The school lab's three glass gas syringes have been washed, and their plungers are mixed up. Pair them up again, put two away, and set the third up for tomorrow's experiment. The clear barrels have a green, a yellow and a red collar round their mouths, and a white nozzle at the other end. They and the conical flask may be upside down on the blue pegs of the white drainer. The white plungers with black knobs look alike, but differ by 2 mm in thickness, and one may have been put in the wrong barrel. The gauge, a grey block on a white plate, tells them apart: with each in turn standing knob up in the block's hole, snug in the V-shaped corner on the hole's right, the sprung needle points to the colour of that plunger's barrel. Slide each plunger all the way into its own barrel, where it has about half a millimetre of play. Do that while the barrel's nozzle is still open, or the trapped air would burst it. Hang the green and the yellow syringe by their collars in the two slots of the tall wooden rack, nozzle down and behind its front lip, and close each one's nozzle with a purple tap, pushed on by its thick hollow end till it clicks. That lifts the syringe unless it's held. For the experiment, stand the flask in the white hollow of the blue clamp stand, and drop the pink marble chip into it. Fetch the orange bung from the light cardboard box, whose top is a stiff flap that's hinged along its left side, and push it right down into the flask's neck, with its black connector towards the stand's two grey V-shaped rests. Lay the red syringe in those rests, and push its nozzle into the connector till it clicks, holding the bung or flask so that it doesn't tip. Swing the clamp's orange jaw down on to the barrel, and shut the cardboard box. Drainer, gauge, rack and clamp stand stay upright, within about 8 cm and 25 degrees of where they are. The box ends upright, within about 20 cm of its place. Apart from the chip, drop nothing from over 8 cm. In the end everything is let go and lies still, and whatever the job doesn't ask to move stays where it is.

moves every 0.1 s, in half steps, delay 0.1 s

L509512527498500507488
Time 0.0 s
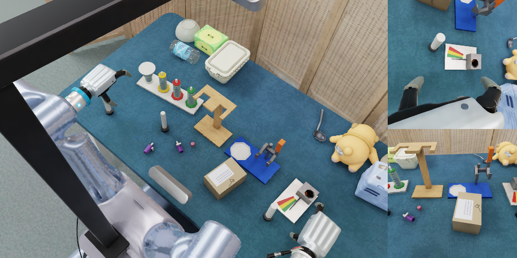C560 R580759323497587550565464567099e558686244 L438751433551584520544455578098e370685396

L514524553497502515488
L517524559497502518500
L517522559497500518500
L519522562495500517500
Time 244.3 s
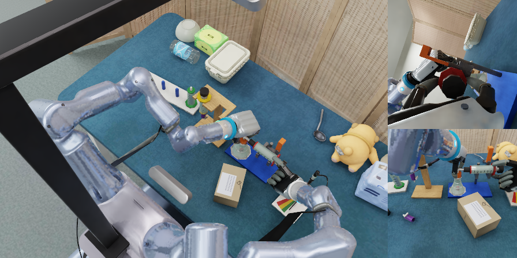C560 R567773377449491586524594524046e568691282 L543777399500600500588500548028e461699400

R491500502
R491500502
R493500501
R493500501
R493500501
R493500501
R494500499
R494500499
R494500499
R496500501
R496500501
R496500501
R496500501
R496500501
R496500501
hold
R496500501500500500540 L500500500500500500527
R497500500500500500540 L500500500500500500527
R499500498500500500526 L500500500500500500513
R513502500500502497507 L500502503500498500505
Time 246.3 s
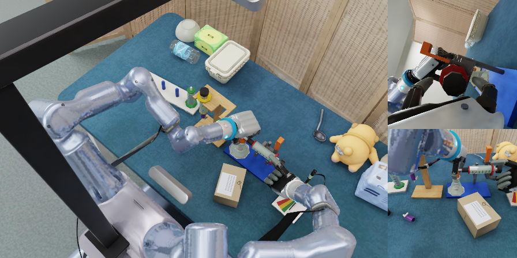C560 R565772378447491585522594524070e568690283 L543777399500600500588500547041e461699400

R513500500
R508500501
R504500499
R504500499 L500470503
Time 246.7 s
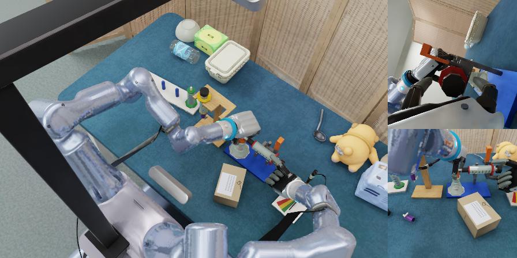C560 R566773378448491585523594524072e568691282 L543777399500600500588500548041e461699400

L498440501
R517502473 L502424506502502499500
R533506448 L502426506499504498500
R529506459 L501454504
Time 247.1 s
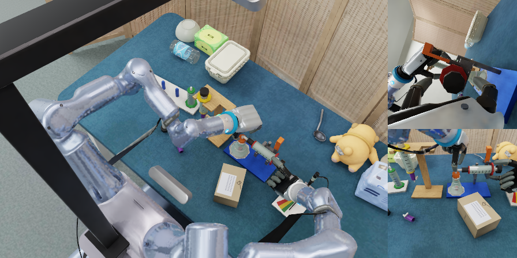C560 R568773374447491584524594525072e568691280 L543766398500600499588500547041e460692403

R522502470 L492454506497506497500
R521500465 L483442504495512497500
R527504457 L484432513496512495500
R516498472501496494500 L470442514495512497500
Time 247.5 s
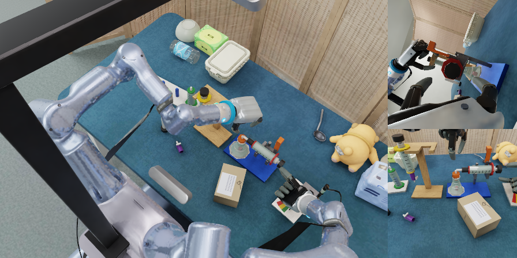C560 R573774366448492585524594524072e567692274 L541755399502600497591499541041e455684409

R507492484503490487500 L454448514495512497500
R504488489505486483500 L448450519496510498500
R504484492505486481500 L443460518497508497500
R501480494504484479500 L435472519497508497500
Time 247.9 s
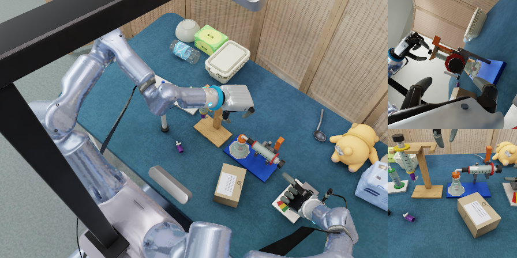C560 R575773362441495580530591528072e567692271 L533744401504600493594499533041e442675417

R501478494504484479500 L431478520497508500500
R500478497504484479500 L432486521
R500478500504484479500 L431496523500504497500
R501476502504484479500 L430502521
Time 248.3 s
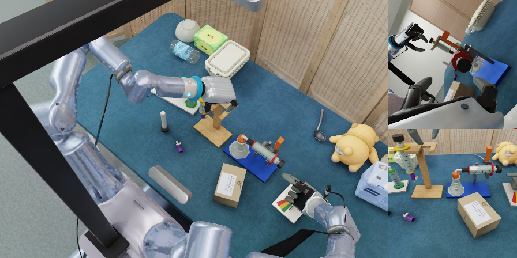C560 R574769361431503573540585534072e568687269 L519740404505599491596498528041e425670420

R501476502504484479500 L429506524500502500500e419484496
R500476503504484479500 L431512523e421486492
R499474506504484479500 L429518527504502502500
R501474507504484479500 L430522525
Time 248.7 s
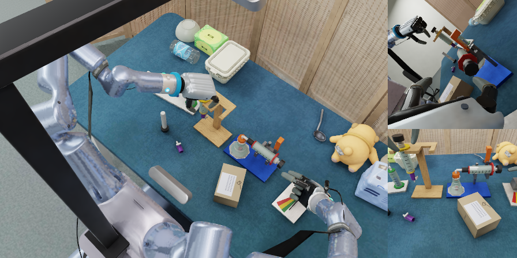C560 R574764362424512564548578541072e568683268 L505742408505599491596497526041e408668419

R502476509504484479500 L433522526
R500478510504484479500 L434524523503500503500
R500478510504484479500 L435528524505498503500
R502480512504484479500 L437530527
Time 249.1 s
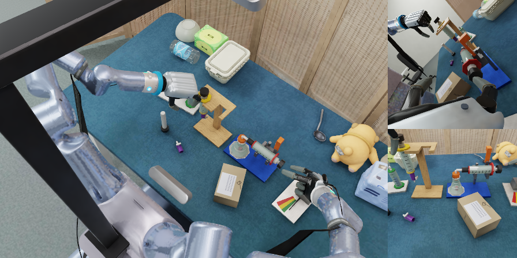C560 R574760363420522556553569549072e568679268 L491747413504600493596498526042e392670414

R502482512504484479500 L439532526503498503500
R500482513504482479500 L442538527505496503500
R501482514504482479500 L446542526505496503500
R503482516505484481500 L449542526505494503500
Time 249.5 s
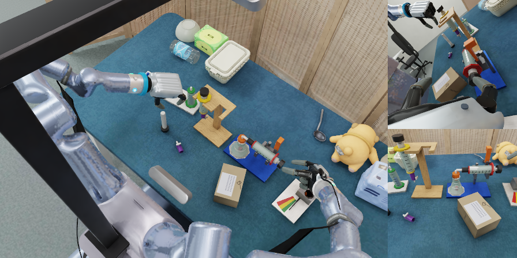C560 R575756365418533547557559557072e568676269 L479753419503600497596499528042e381675408

R502484519505480475500 L464552522505494503500
R502484522506478472500 L479562515505496503500
R502482524506476469500 L490540503
R502484522506476469500 L496514498
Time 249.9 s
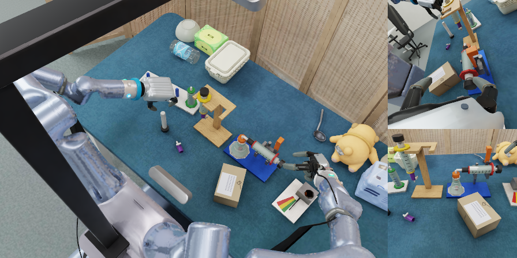C560 R575753369419547536557547567072e569675270 L473763423500600501595499531042e375684403

R500486523506476469500
R500488523506476469500 Le504494505
R498490523506476469500 Le504494505
R496492521506476472500
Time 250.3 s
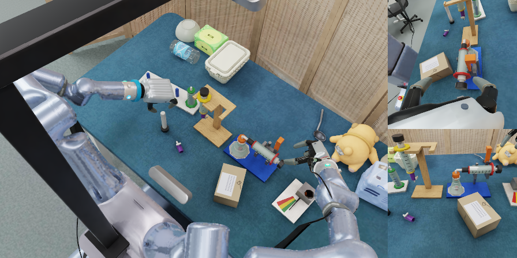C560 R576751373427564524553531579072e569674273 L473764423501600500595499531042e375685402

R494496518505474471500
R494496518506478472500e500496513
R491498518505476471500e500492513
R491498515506476469500
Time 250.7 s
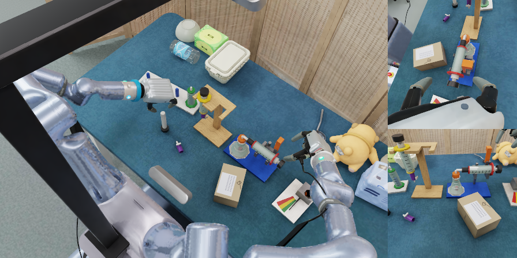C560 R575750377439578515544517588073e569674274 L472764423500600501595500531042e375685403

R492500512506476469500
R491502508503474469500
R492504506505476471500
R491506505507476471500
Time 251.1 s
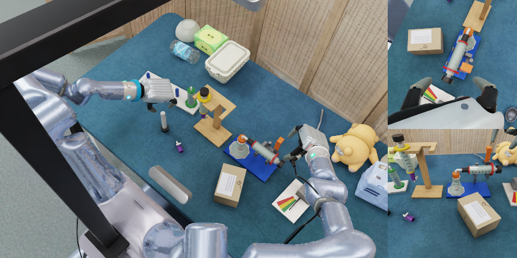C560 R574750379456589508530505595073e569673276 L472764423500600501595500531042e376685403

R491530502503484482500
R496550501501492492500
R487530487
R476498476
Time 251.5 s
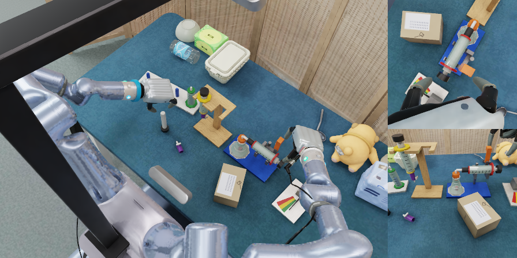C560 R572756379467594507520500598073e569676277 L472764423500600501595500531042e376685403

R472486471
R472490469e496432514
R476498468500506503500
R476506470
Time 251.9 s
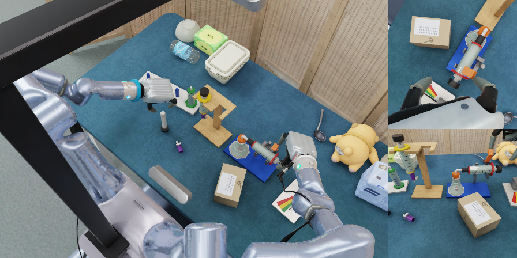C560 R567755373467594506519500598073e569669276 L472764423500600501595500531042e376685403

R485506481
R489510486
R487514484
R483518483
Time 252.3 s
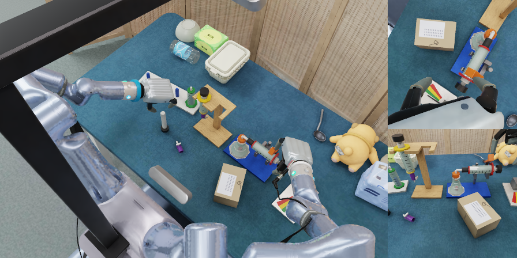C560 R564756369467594507520499598073e569667276 L472764423500600501595500531042e376685403

R488512489
R492510493
R492512493
R491516492
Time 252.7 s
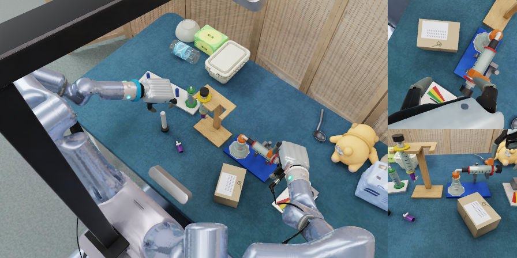C560 R562758367467594507520499598073e569668275 L472764423500600501595500531042e376685403

R494514492
R494514492
R492514493
R493510495
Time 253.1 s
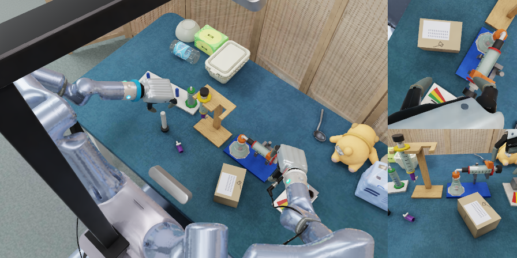C560 R561760366467594507520499598073e569669275 L472764423500600501595500531042e376685403

R496504498
hold
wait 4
R499474498501502502500 L500518500500500500496
R500444497 L500538500
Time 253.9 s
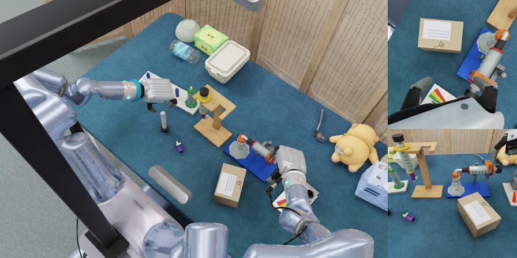C560 R560761365467594507520500598073e569669274 L472765423500600501595500531042e376686402

R523450474509512498500 L501542494
R539472453516520495500 L502534493
R537492447513520497500 L502526496
R534498450513518497500 L502520496
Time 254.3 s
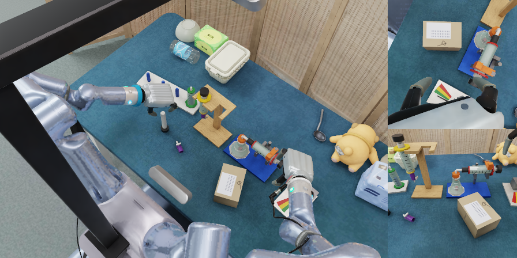C560 R564753359468593517529493595073e567666266 L472772424500600501595500532042e375692400

R536504443515518496500 L502516496
R533510440513518497500 L502512496
R531512439512520496500 L500506497
R529514438513524494500
